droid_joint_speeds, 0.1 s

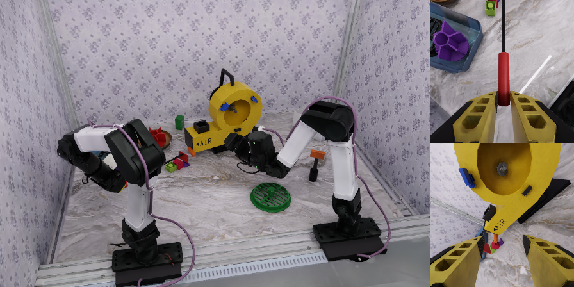R joints 47 105 36 56 26 56, 364 -19 129, 92 35 -20, 8 -64 -76, 58. L joints 40 78 54 -68 29 92, 207 381 124, 30 -38 -87, -76 -65 2, 18. Camera -735 226 941, 80 -13 -58, -16 -99 0

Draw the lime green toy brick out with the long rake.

[-0.18, -0.21, -0.33, 0.30, -0.10, 0.58, 0.31, -0.05, 0.08, -0.57, 0.44, 0.35, 0.29, 1.00]
